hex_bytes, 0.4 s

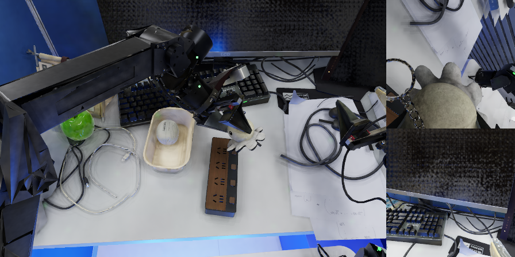R 312 368 345, -34 -1 94, 94 -1 33, 87. L 91 438 331, 74 62 -27, 44 -74 -50, 52. Camera 602, 0 80 60, 100 0 0

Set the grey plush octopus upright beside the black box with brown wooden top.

8007F98017F47FD8080007D284796C91276AB97DDA
